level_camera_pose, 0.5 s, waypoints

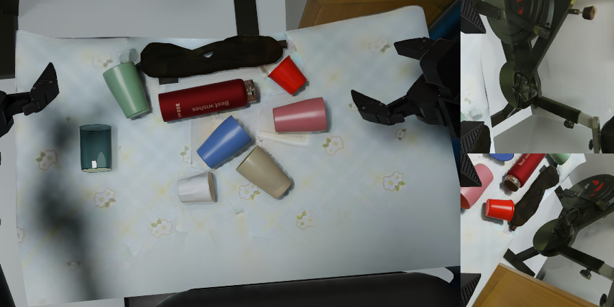R 243 817 277, -51 70 50, 67 -4 74, 108. L -349 786 287, 16 59 79, 98 0 -19, 108. Camera 1009, 0 99 15, 100 0 0
R561704319449570550567496574108 L413697322516559579598500481108

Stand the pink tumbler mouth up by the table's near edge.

R547725307443580520514485598108
